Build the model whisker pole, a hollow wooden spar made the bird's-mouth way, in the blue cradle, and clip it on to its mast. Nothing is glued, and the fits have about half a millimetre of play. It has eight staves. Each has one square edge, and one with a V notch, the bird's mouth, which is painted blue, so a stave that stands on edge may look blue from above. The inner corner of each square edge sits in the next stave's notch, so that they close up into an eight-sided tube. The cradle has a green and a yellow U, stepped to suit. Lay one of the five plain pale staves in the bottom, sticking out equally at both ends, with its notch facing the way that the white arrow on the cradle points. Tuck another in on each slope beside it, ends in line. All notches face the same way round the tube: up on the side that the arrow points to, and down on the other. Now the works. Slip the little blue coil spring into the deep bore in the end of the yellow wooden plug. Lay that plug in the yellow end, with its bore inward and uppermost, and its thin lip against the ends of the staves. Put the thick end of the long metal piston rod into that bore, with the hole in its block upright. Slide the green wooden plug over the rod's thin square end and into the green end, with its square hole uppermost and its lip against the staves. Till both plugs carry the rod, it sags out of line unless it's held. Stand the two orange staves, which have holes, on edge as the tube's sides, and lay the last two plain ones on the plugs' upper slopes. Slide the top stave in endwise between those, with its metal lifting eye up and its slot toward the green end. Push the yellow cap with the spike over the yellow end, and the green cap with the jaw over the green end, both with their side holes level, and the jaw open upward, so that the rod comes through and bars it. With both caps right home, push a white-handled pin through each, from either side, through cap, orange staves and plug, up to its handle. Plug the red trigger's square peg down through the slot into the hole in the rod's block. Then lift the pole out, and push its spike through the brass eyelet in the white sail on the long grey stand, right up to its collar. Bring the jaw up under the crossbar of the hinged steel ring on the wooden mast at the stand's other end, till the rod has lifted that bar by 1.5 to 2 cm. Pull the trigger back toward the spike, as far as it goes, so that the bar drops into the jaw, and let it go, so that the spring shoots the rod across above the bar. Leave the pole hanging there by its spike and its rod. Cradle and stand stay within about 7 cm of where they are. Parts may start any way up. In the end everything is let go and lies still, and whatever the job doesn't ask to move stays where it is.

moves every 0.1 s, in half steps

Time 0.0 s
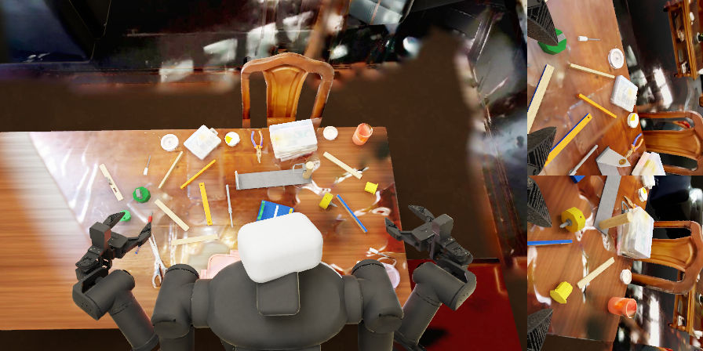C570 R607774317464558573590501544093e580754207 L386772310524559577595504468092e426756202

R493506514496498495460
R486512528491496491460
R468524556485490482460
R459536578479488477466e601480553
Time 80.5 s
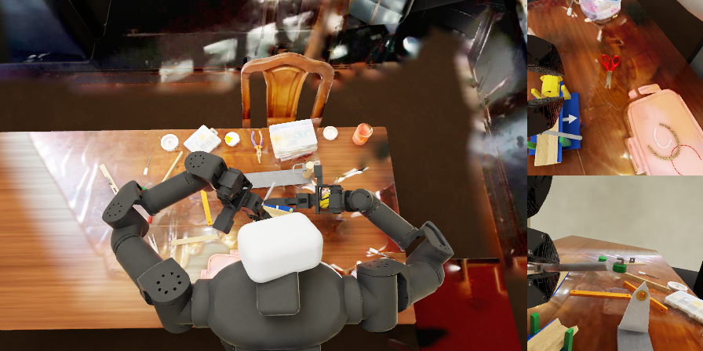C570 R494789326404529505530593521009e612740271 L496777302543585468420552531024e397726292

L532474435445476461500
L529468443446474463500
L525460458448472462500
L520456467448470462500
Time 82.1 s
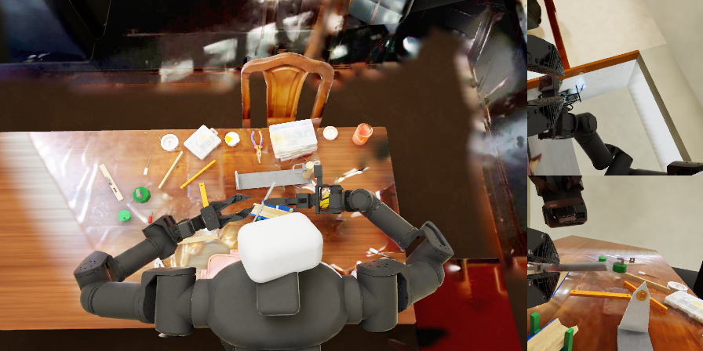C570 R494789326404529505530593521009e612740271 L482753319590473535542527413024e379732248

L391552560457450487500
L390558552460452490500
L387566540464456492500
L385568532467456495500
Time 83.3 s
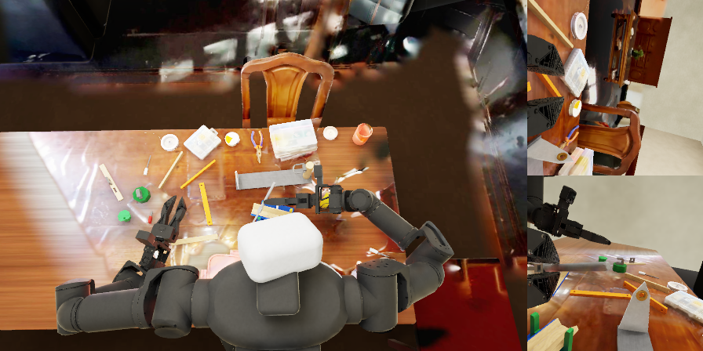C570 R494789326404529505530593521009e612740271 L410793330519516597597482484024e373719235

L385566460475466507500
L385564455475466507500
L387558450476468506500
L388558443477468508500
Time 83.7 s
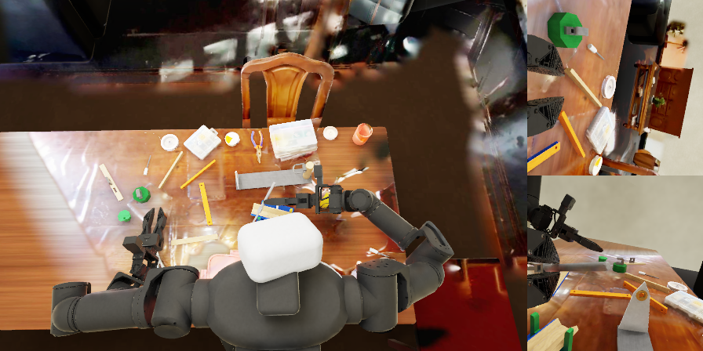C570 R494789326404529505530593521009e612740271 L386806321494533594598485512024e372716235

L388554437476468511500
L391550433475470509500
L400540434478472510500
L409534436480474509500
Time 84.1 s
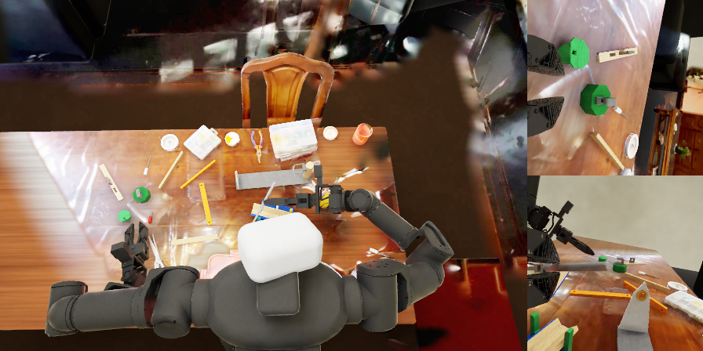C570 R494789326404529505530593521009e612740271 L364816308471547584594496535024e371713235

L435524453485482507500
L456516467491488504500
L479508483495494502500
L493502494
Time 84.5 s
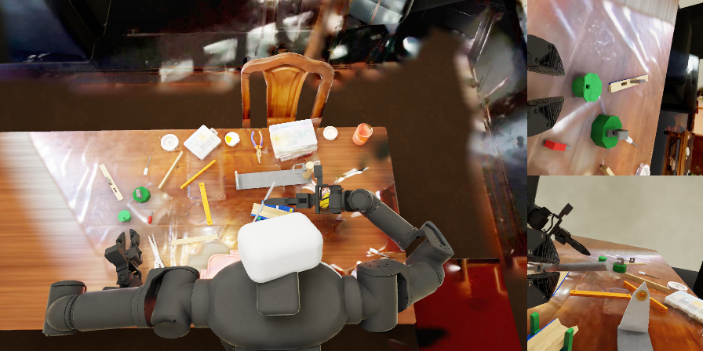C570 R494789326404529505530593521009e612740271 L357819303463551578591500542024e371712235

hold
Le500500491
Le502500490
hold
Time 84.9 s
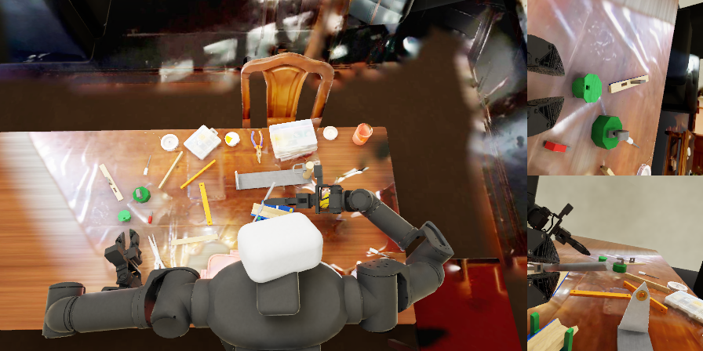C570 R494789326404529505530593521009e612740271 L356819302463551578591501542024e371712234

hold
hold
hold
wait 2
L500500500500500500529
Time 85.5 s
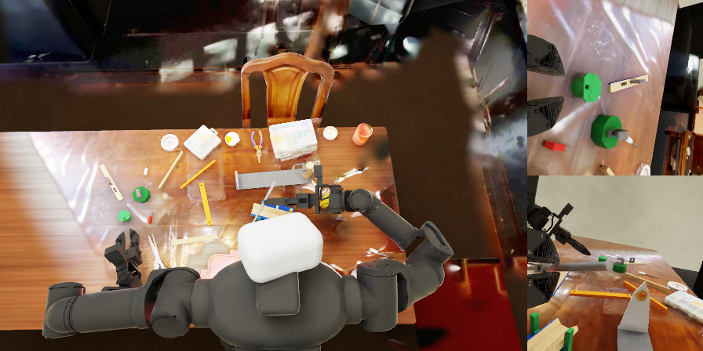C570 R494789326404529505530593521009e612740271 L356819303463551578591501542027e371712234

L500500500500500500529
L500500500500500500523
L500500500500500500509
hold
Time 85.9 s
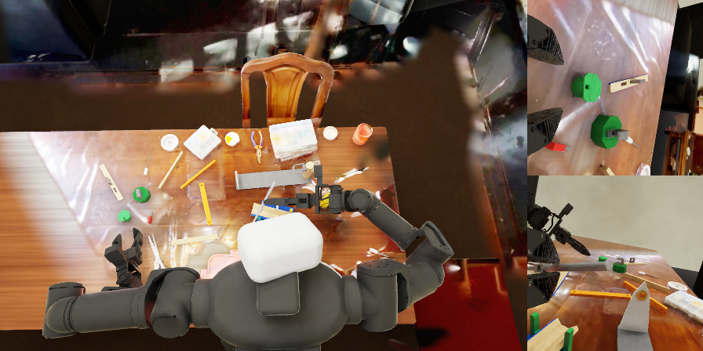C570 R494789326404529505530593521009e612740271 L356819303463551578591501542052e371712234

hold
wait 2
L495508513500502500500
L487518525
L476520539503502501500
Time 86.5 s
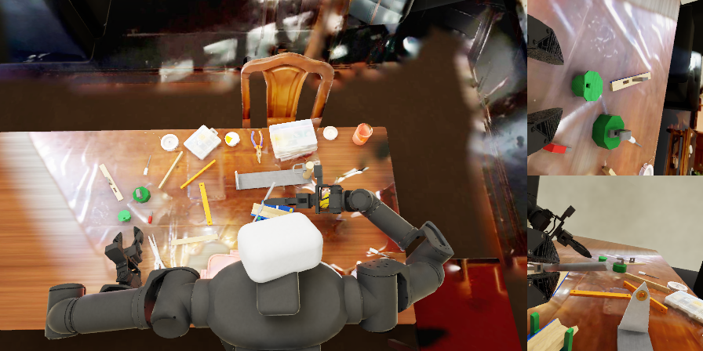C570 R494789326404529505530593521009e612740271 L356822306465551578591500541052e372714233

L475522546
L473522547501502502500
L475520546
L478514539
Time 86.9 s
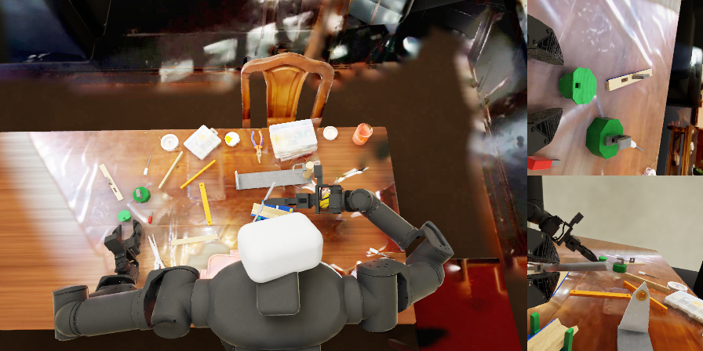C570 R494789326404529505530593521009e612740271 L352827314466551579592501539052e373719232

L484512532
L488508523
L490504516
L493502510
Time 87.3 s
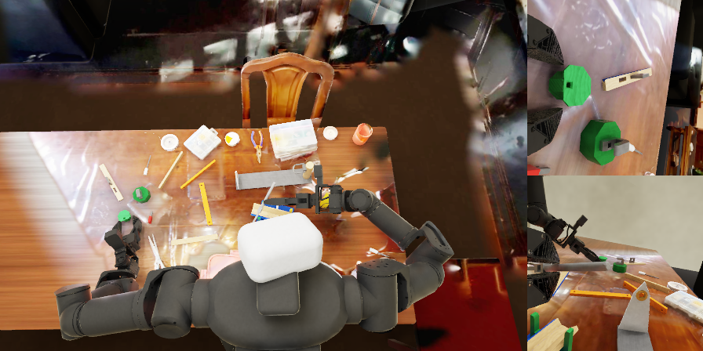C570 R494789326404529505530593521009e612740271 L350828317466551579592501539052e374722232

L495500504
L496498502
L496498502
L496498502
L496498502
L496498502
L496498502
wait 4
L500500500500502500460
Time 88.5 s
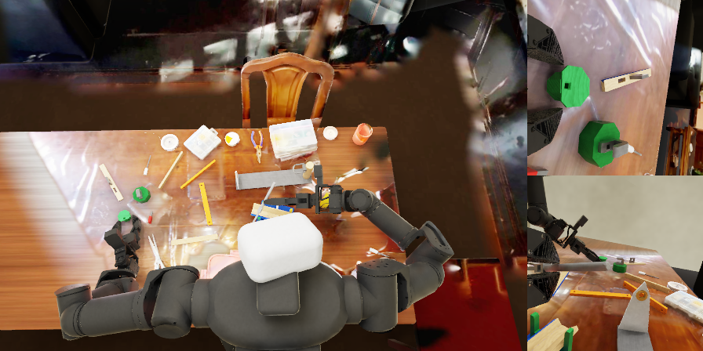C570 R494789326404529505530593521009e612740271 L350828318466551579592501539052e374722232

L500500500500502500460
L499500498500500500460
L499500498500500500466
L500500500500500500466
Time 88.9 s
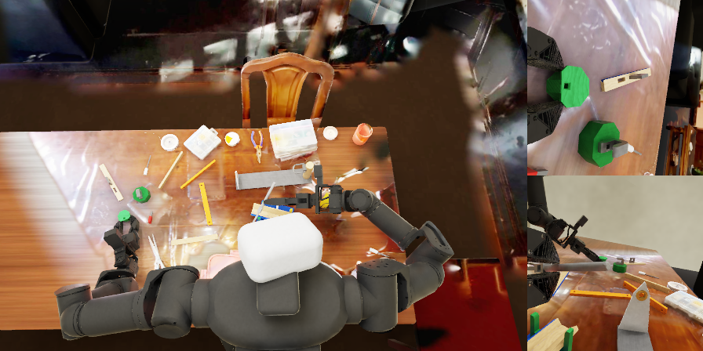C570 R494789326404529505530593521009e612740271 L350828318466551579592501539035e374722233

L500500500500500500466
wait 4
L499494498
L500490500
L510474502500502500490
L518462505502504499490
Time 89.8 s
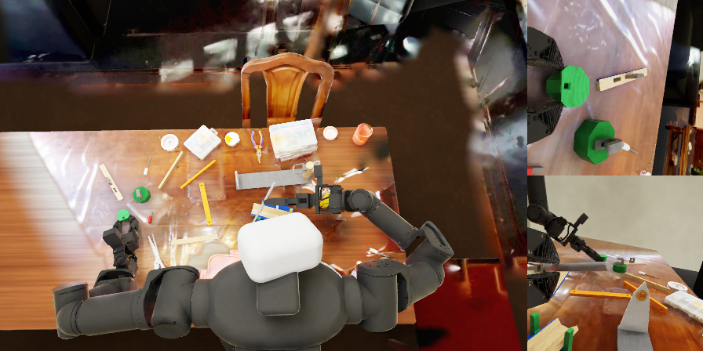C570 R494789326404529505530593521009e612740271 L350825319467550580592501538035e373719234

L546456514502514499490
L571456521500520500490
L603462528501528502490
L622470532503534501490
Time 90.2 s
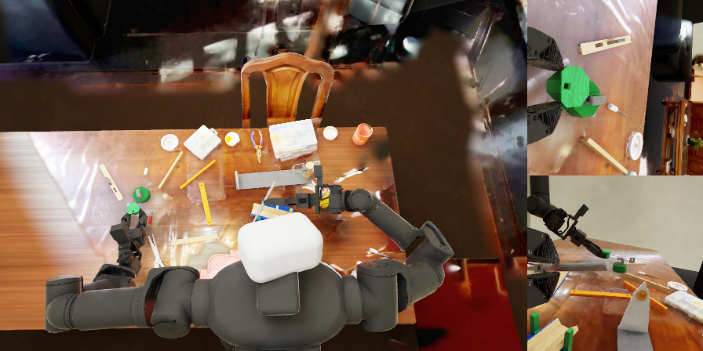C570 R494789326404529505530593521009e612740271 L363816323477549584597502526035e371712238

L630482529503538501490
L628484530504538505490
L628486525507538506490
L632484526509538505490
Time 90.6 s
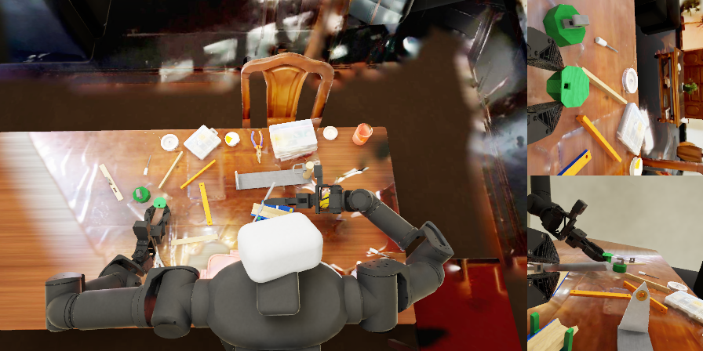C570 R494789326404529505530593521009e612740271 L393813329503546589600505494035e371713238

L632482519509538505490
L631478517510538507490
R500498500508498499491 L633478512513540509490
R499496498518494496491 L634474510516542510490e510528482
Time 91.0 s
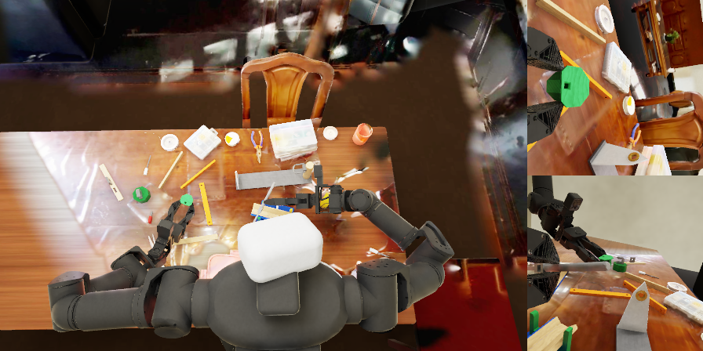C570 R494789326405530505530592525009e612740271 L420809331527540588593514465035e372716238

R499488498534488493491 L632472501517544512490e510528482
R499482498548484489491 L628468497519544513490
R498476501558482487491 L629468490523548516490
R497474497562478487491 L630466487526550519490
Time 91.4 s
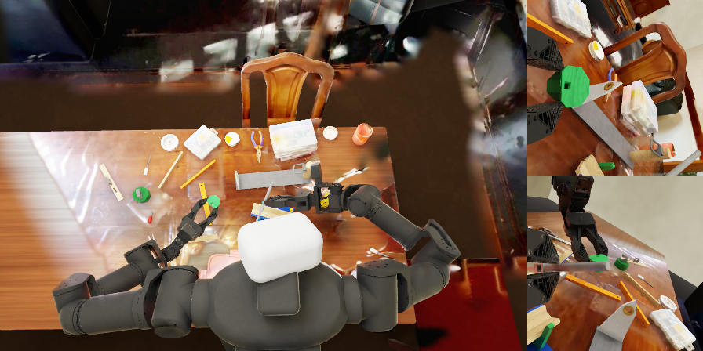C570 R494787326407537506533574559009e615737271 L446804329552533579572532439035e374722236

R498472495564474486492 L623470480530550522490
R498474495561474485492 L617468478533552520490
R498476495561472485492e506492495 L603474475536552521490e519538498
R497478493561470485492e505496496 L592474476539550522490e518538501
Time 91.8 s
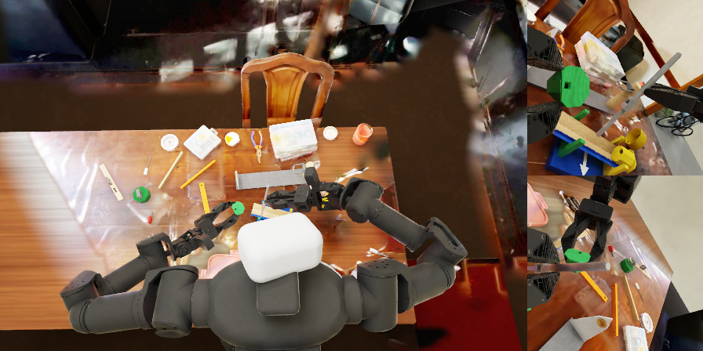C570 R495782326411545507524535591009e617734271 L469799323575526561538558428035e377728237

R496482495560470486492 L574478480541546523490
R495486494559470484492 L566478481544546524490
R497494493559468484492 L553486482544544524490
R496498491557464485492 L545486484545544521490
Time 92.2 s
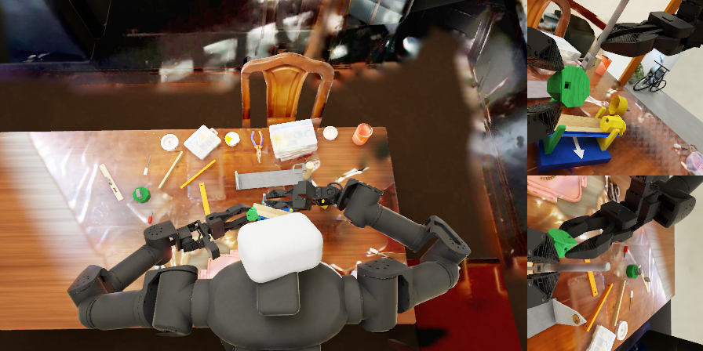C570 R494780326415551508504490599009e619731271 L482796318588525541502583444035e379733241

R499508492556464483492 L534492489545544521490
R499512494556464483492 L527494492547544522490
R499518492553462482492e495506502 L519496498549544522490
R499524494553462482492e493510503 L513496501548544520490
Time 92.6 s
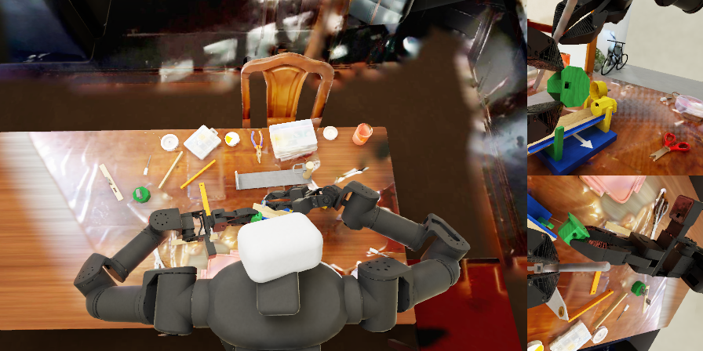C570 R494783326420559509474452584009e618731273 L486796316593530520474594479035e381736248

R498526495552462483492 L505498506550542519490
R499530494551460481492 L500496509549542517490e515512542
R498528496551458481492 L495496513549544517490e515508544
R499528498551458481492 L492494521551542516490
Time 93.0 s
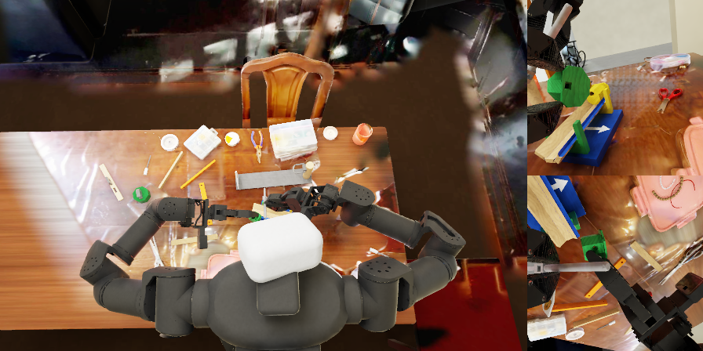C570 R494788325425565509449433554009e617731275 L486797316592538504462591518035e384738256

R499528498549456482492 L486494522549544517490
R498526496549454482492 L483496516548546518490
R498526501547454483492e481510522 L479498522549546517490
R497526499546454481492e479510522 L476502520547548516490
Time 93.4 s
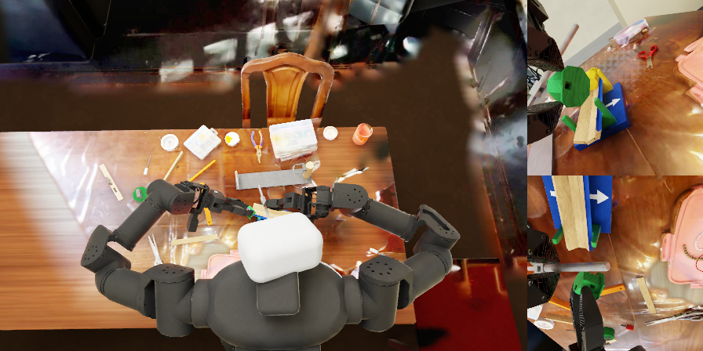C570 R495793324430571510429430508009e614732280 L481797321586551491464571561035e385735265

R499526503546454481492 L468506521545550517490
R497524499545452482492 L462508524546550519490
R497526499543450483492 L456508524544550520490
R497526499542448481492 L453506523542550520490
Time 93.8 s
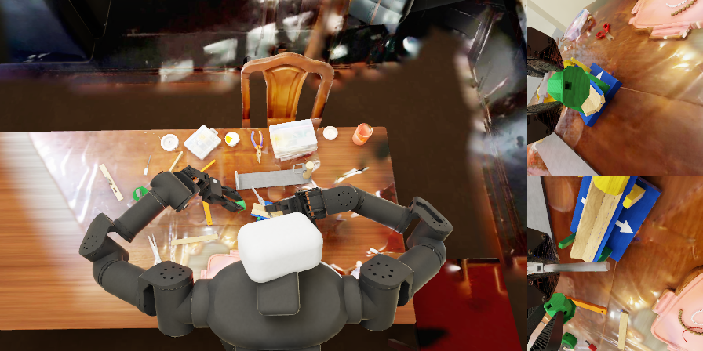C570 R495799324437577511426445460009e610731285 L473799326572566482484542589035e384730271

R497526499541448479492 L446504527540550521490
R495526498540448482492 L440502527539552522490
R494530496538446483492 L451516522531544521490
R498532495537444481492 L465530516526538519490
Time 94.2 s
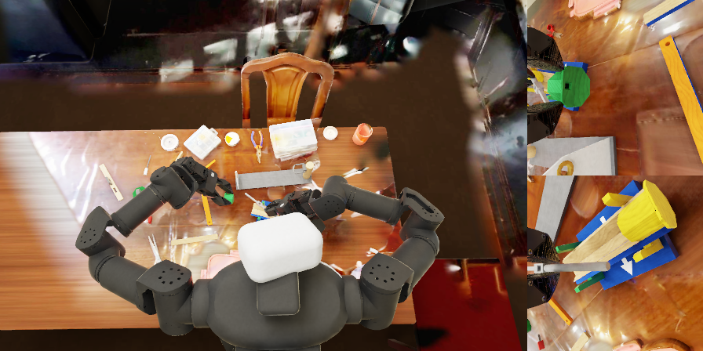C570 R495807324445583513447477419009e605730293 L460801332552583481516513598035e384726275

R495532494533448481492e471504524 L497552499515526513490
R495532494529452482492e472504521 L522566490507514506490
R494522492521466488492 L529560482501506502490e515508518
R499516492514476492492 L523548483e510500517
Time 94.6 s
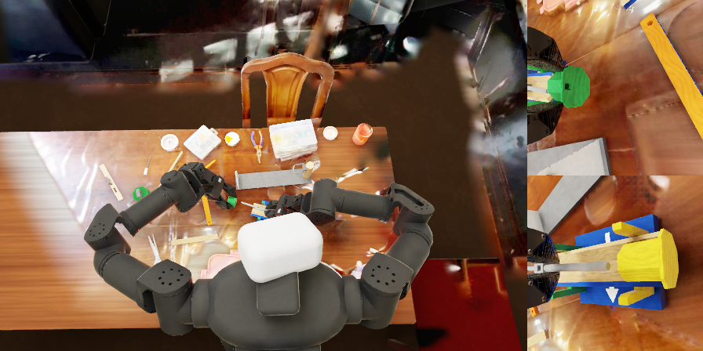C570 R495812324451586513471498404009e600730297 L463812331546587481524508597035e386728278

R498506495505488498492 L510524493
R498502496 L505508496
R498500496
hold
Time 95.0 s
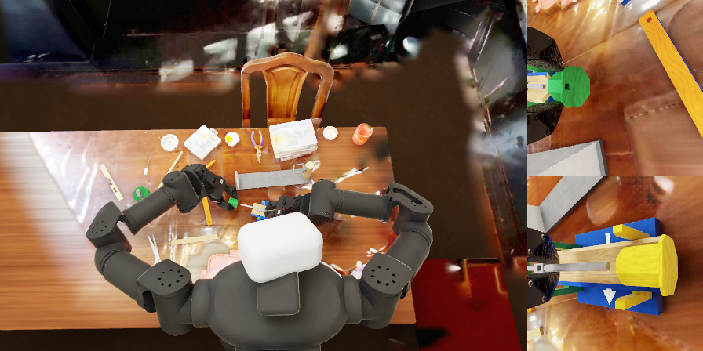C570 R495813323451586513474500403009e600730297 L464814331546587480525509597035e387728279

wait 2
R505502496 L505502498
R509504496 L507502497
R511506495502500499492 L509502496
R510506493 L509500496e499486512
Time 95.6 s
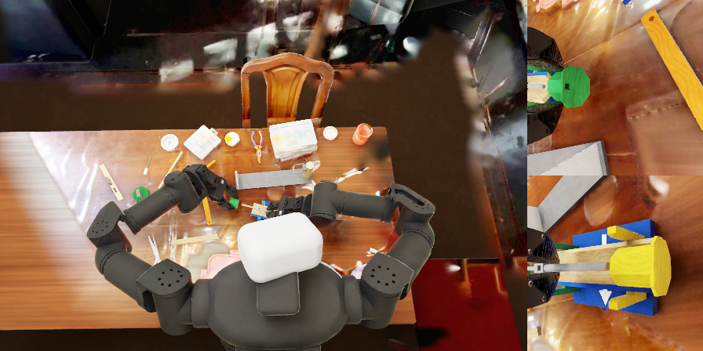C570 R496813323451586514474501403009e601730296 L465814330546586480525509597035e387728279

R508504494 L511500495e499484513
R507502497 L505500498
R505500496 L507502497
R505500496 L510502498
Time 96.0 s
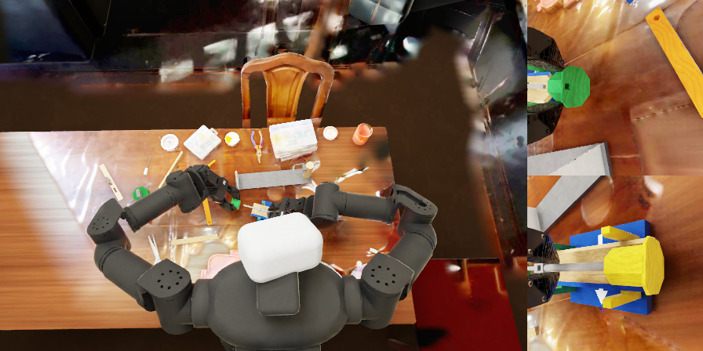C570 R498813323451586514474501403009e603729296 L467815330546587480525509597035e387726281

R507500497 L512502497
R507500497 L509502496e501486513
R505500498 L509500496e502484514
R503500497 L505500498
